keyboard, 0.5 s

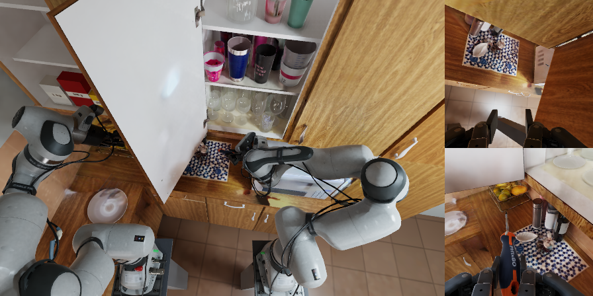R 58 1027 607, -65 63 43, 60 8 80, 29. L -375 804 519, 50 81 29, 85 -52 -3, 39. Camera 1557, 2 85 53, 100 -2 0

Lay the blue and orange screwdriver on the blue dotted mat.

R> a15 f60 s3 k3 q2 l1 x29 L> d51 f4 w4 k3 e2 l9 x9
